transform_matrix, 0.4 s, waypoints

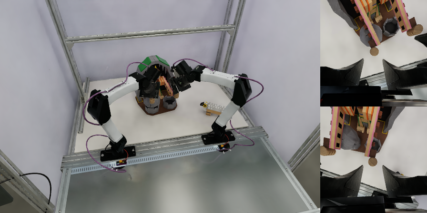R 264 -104 200, 63 24 -74, 38 -93 2, 60. L 230 77 209, 63 -20 -75, -32 -95 -1, 60. Camera -687 178 999, 72 -13 -69, -18 -98 0
right matrix: 0.683 0.378 0.625 0.264 0.294 -0.926 0.238 -0.104 0.669 0.021 -0.743 0.200; gripper: 0.060
left matrix: 0.713 -0.317 0.626 0.230 -0.243 -0.948 -0.203 0.077 0.658 -0.007 -0.753 0.209; gripper: 0.060

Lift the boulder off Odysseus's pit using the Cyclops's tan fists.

right matrix: 0.688 0.370 0.625 0.258 0.268 -0.929 0.255 -0.107 0.675 -0.007 -0.738 0.204
left matrix: 0.716 -0.275 0.642 0.234 -0.224 -0.961 -0.162 0.072 0.661 -0.028 -0.750 0.205; gripper: 0.061
